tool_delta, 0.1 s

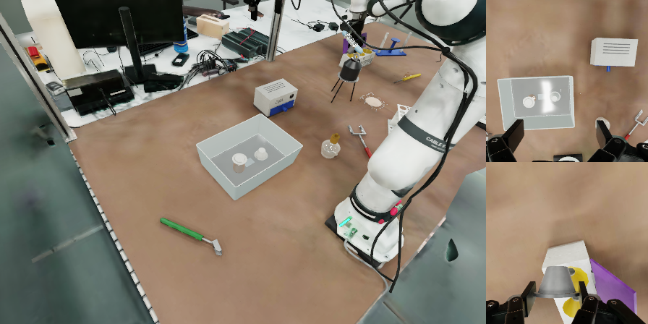R 675 654 1455, 25 97 9, -34 0 94, 56. L 90 302 840, 6 100 0, 80 -5 60, 89. Camera 788, 5 76 65, 100 -7 0

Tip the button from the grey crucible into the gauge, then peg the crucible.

R497502501499516499460
